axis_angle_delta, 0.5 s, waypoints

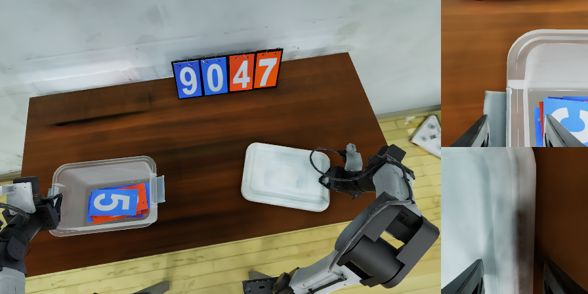R 289 -428 22, 26 29 -92, -26 -90 -36, 44. L 291 347 156, 72 -2 -70, 1 -100 3, 41. Camera 108 -72 853, 37 -4 -93, -10 -99 0

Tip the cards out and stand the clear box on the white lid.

right position: -1.2 -3.4 9.9; rotation: -0.83 -0.55 -0.07 1.2; gripper: 4.4
left position: 0.1 0.0 -1.4; rotation: -0.43 0.90 0.06 1.7; gripper: 0.0
